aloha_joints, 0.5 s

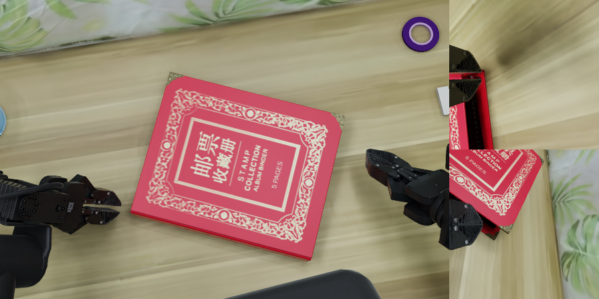R joints 50 -37 -20 -140 -56 38 1, 309 -244 104, 65 41 -64, 26 -91 -31, 0. L joints 11 35 -2 -117 148 8 90, 300 211 62, -1 -43 -90, 91 -39 17, 11. Camera 152 36 1108, 20 -3 -98, -15 -99 0
[0.188, 0.608, -0.031, -2.040, 2.582, 0.148, 1.565, 0.10, 0.880, -0.644, -0.358, -2.436, -0.979, 0.667, 0.015, 0.00]

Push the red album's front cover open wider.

[0.059, 0.904, -0.198, -1.928, 2.960, 0.068, 1.543, 0.28, 1.127, -0.620, -0.535, -2.471, -0.859, 0.463, 0.276, 0.00]
